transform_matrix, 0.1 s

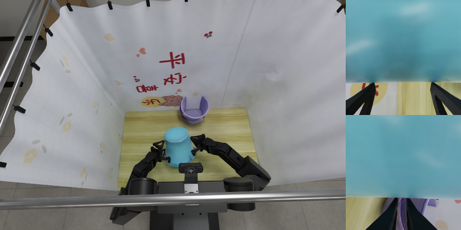R 342 -53 197, 51 68 -52, 50 25 83, 11. L 296 134 194, 73 -50 -46, -55 -3 -83, 72. Camera -2 56 1345, 41 1 -91, -2 -100 -2
right matrix: -0.694 0.504 0.514 0.342 0.687 0.251 0.682 -0.053 0.215 0.826 -0.521 0.197; gripper: 0.011
left matrix: -0.400 -0.550 0.733 0.296 -0.867 -0.034 -0.498 0.134 0.299 -0.835 -0.463 0.194; gripper: 0.072

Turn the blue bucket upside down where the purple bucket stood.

right matrix: -0.752 0.393 0.529 0.358 0.633 0.208 0.746 -0.028 0.184 0.896 -0.405 0.187
left matrix: -0.418 -0.442 0.793 0.318 -0.883 -0.009 -0.470 0.123 0.215 -0.897 -0.386 0.183
